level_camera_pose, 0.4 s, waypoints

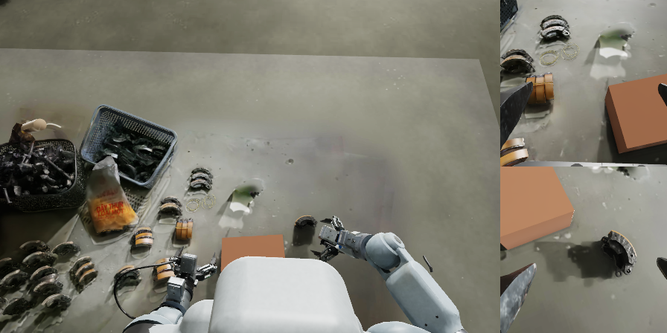R 214 1269 376, -48 79 38, 35 -23 91, 101. L -168 1213 314, 16 56 81, 98 -1 -19, 101. Camera 1442, -1 89 45, 100 1 0
R553817344452579538535477591101 L458803329516556581598499481101

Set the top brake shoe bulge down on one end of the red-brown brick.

R550824357460591508476482595101
